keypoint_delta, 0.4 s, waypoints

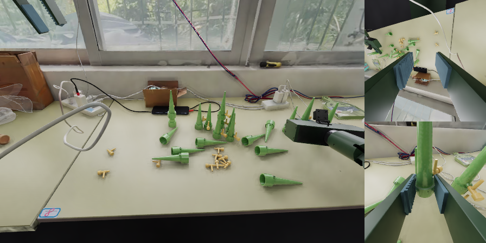R 371 305 440, 22 36 91, 97 -2 -23, 27. L -247 24 369, 33 94 -1, -94 33 6, 37. Base. Head 0 34. Camera 377, 0 56 83, 100 1 0

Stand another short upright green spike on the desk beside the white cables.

R499529491520502494468503508 L500500500504498500496501500 B500500500
